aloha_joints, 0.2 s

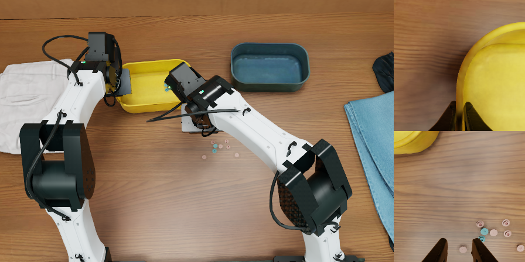R joints 39 120 98 -59 6 38, 355 8 93, 20 1 -98, 0 -100 -2, 19. L joints -1 123 90 -36 -2 -6, 490 242 52, 38 3 -93, 8 -100 0, 4. Camera 31 29 905, 35 -1 -94, -3 -100 0
[-0.024, 2.141, 1.568, -0.622, -0.041, -0.096, 0.05, 0.688, 2.086, 1.710, -1.035, 0.105, 0.664, 0.22]

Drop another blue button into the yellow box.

[-0.024, 2.141, 1.568, -0.622, -0.041, -0.096, 0.01, 0.700, 2.021, 1.588, -1.104, 0.066, 0.944, 0.20]
